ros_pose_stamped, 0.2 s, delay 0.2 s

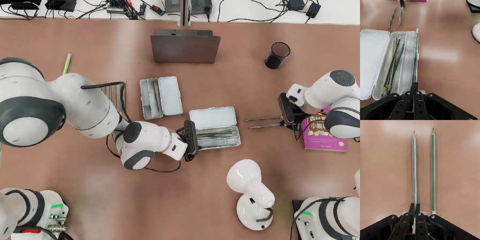R 380 -444 22, -3 13 -99, 99 14 -1, 6. L 252 -65 39, 9 -66 -75, -99 -13 -1, 0. Camera -23 14 965, 39 0 -92, 3 -100 1
right_pose: {position: {x: 0.3796, y: -0.4440, z: 0.0224}, orientation: {x: -0.653, y: -0.755, z: -0.040, w: 0.053}}
right_gripper: {position: 0.0057}
left_pose: {position: {x: 0.2518, y: -0.0647, z: 0.0395}, orientation: {x: 0.702, y: -0.617, z: 0.270, w: 0.233}}
left_gripper: {position: 0.0000}

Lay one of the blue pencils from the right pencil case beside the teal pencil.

right_pose: {position: {x: 0.3893, y: -0.4334, z: 0.0182}, orientation: {x: -0.655, y: -0.751, z: -0.053, w: 0.062}}
right_gripper: {position: 0.0000}
left_pose: {position: {x: 0.2490, y: -0.0617, z: 0.0326}, orientation: {x: 0.704, y: -0.618, z: 0.261, w: 0.232}}
left_gripper: {position: 0.0003}
